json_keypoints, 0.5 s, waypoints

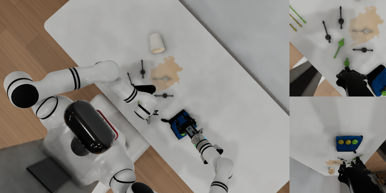R 293 -206 91, 14 68 -72, -98 20 -1, 30. L 212 -87 8, 0 -10 -100, 71 -70 7, 2. Camera 197 -74 1321, 5 5 -100, 69 -72 0
{"right": {"points": [275.9, -288.1, 177.1, 317.5, -211.2, 91.3, 268.8, -201.2, 91.0]}, "left": {"points": [211.6, -75.8, 127.6, 220.0, -95.0, 8.9, 204.3, -79.5, 7.4]}}

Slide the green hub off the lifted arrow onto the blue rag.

{"right": {"points": [275.9, -287.8, 176.9, 316.8, -210.6, 91.2, 269.4, -201.0, 90.9]}, "left": {"points": [212.9, -72.4, 169.0, 220.0, -91.0, 50.3, 205.8, -77.0, 48.9]}}
